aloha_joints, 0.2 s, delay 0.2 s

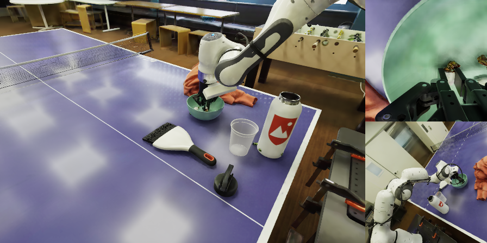R joints -20 59 15 -84 -41 142 48, 716 -121 21, 9 -20 -98, 50 86 -13, 17. Camera 328 588 506, 48 -65 -58, -79 -61 2
[-0.353, 1.031, 0.258, -1.459, -0.716, 2.486, 0.833, 0.20]

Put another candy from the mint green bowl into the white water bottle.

[-0.401, 0.732, 0.320, -1.726, -0.631, 2.441, 0.810, 0.00]
